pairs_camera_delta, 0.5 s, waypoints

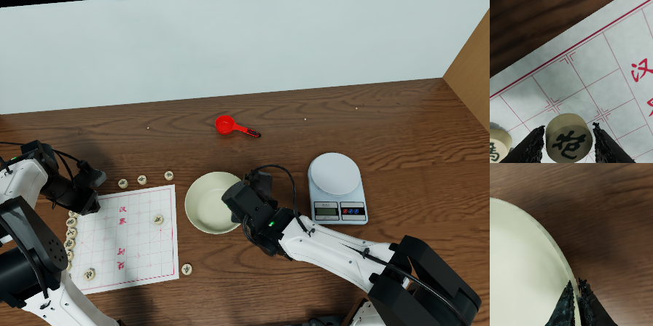R 9 95 769, -15 -20 97, 97 14 18, 6. L -426 118 821, 10 43 90, 92 30 -25, 26. Camera 813, -2 -50 -87

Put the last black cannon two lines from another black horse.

R: grip=-6 | L: position x=-10 y=+8 z=+18 rotation rx=+0.7 ry=-1.5 rz=+1.4 grip=-2
